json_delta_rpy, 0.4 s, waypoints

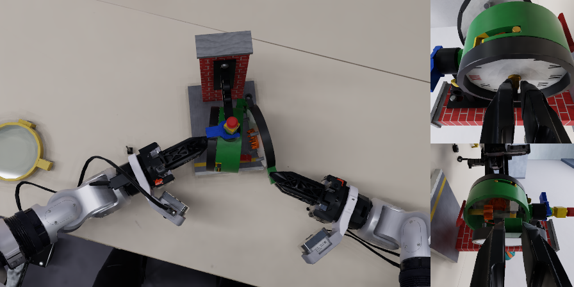R 259 -98 113, 22 97 1, -1 -1 100, 14. L 295 14 98, 60 -80 3, 8 2 -100, 8. Camera 142 -30 848, 20 4 -98, 18 -98 0

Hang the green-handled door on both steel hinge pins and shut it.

{"right": {"position": {"x": -0.4, "y": 0.3, "z": -6.1}, "rotation": {"roll": -0.1, "pitch": -0.1, "yaw": 0.0}, "grip": 0.00}, "left": {"position": {"x": 0.1, "y": -0.2, "z": 0.0}, "grip": 0.00}}
